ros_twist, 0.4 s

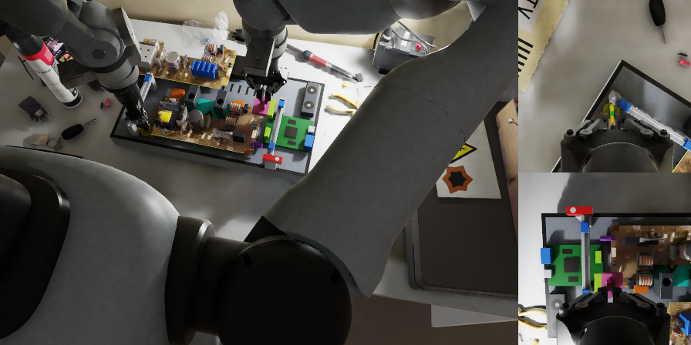R 450 -135 126, 0 1 -100, 6 100 1, 7. L 367 126 85, 0 0 -100, 88 48 0, 11. Camera -36 -206 865, 39 7 -92, 17 -99 0

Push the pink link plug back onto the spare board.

right_twist: {linear: {x: -0.068, y: 0.000, z: 0.001}, angular: {x: 0.00, y: -0.01, z: 0.00}}
right_gripper: {position: 0.000}
left_twist: {linear: {x: 0.000, y: 0.000, z: 0.000}, angular: {x: 0.00, y: 0.00, z: 0.00}}
left_gripper: {position: 0.012}
